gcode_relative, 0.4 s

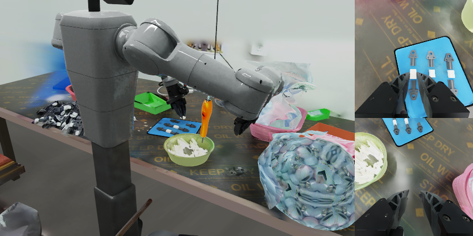R 406 -283 91, 6 37 -93, 99 -14 0, 30. L 464 71 47, 5 -37 -93, -99 -12 0, 14. Camera -570 -789 626, 69 60 -40, 65 -76 0

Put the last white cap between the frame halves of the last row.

T1 G91 G1 X0.0 Y0.0 Z0.0 A0.0 B0.0 C0.0 S29.9
T2 G91 G1 X0.9 Y1.0 Z-15.5 A0.0 B0.0 C0.0 S4.2
